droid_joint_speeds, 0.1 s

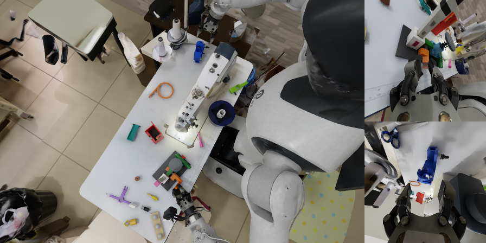R joints 10 -27 -21 -77 94 56 16, 479 -360 161, 18 32 -93, -94 -23 -26, 72. L joints -44 32 97 -81 22 -48 32, 199 419 61, 83 -46 -31, -15 -73 67, 14. Camera 237 308 1017, 12 -21 -97, -87 -50 0

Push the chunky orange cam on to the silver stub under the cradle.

[0.00, 0.00, 0.00, 0.00, 0.00, 0.00, 0.00, 0.40, -0.03, -0.03, 0.01, -0.05, -0.09, 0.05, -0.07, 1.00]
